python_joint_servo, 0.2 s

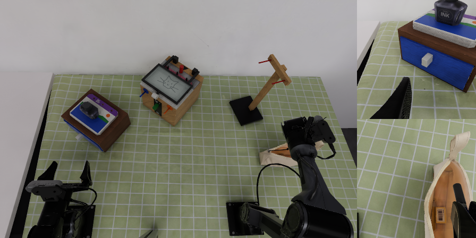R joints -16 79 -51 -39 60 82, 224 -490 166, 9 -58 -81, -99 -15 0, 8. L joints -2 -1 0 1 23 -5, 163 299 147, 98 -2 -21, 0 -100 6, 100. Camera -9 4 851, 44 -8 -90, -2 -100 7
right.servo_j([-0.275, 1.378, -0.888, -0.678, 1.049, 1.427])
right.gripper.move(0.008)
left.servo_j([-0.033, -0.022, 0.000, 0.024, 0.395, -0.080])
left.gripper.move(0.100)

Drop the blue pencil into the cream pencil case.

right.servo_j([-0.272, 1.399, -0.876, -0.693, 1.031, 1.449])
right.gripper.move(0.003)
